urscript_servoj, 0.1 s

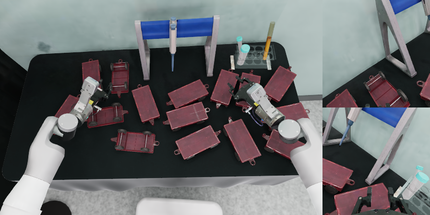R joints 15 41 -27 -79 20 -7 17, 577 -201 117, 81 54 -22, 58 -74 34, 32. L joints -13 45 22 -84 -24 12 -9, 576 310 94, 88 -24 -41, -38 -87 -32, 32. Camera 142 2 886, 39 8 -92, 5 -100 -7
servoj([0.2698, 0.7105, -0.4739, -1.3761, 0.3523, -0.1202, 0.3027]) # right
rq_move(138) # right
servoj([-0.2185, 0.7896, 0.3887, -1.4740, -0.4133, 0.2140, -0.1567]) # left
rq_move(137) # left

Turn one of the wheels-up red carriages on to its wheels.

servoj([0.2715, 0.7134, -0.4744, -1.3800, 0.3536, -0.1143, 0.3057]) # right
rq_move(141) # right
servoj([-0.2193, 0.7938, 0.3857, -1.4745, -0.4167, 0.2191, -0.1587]) # left
rq_move(140) # left
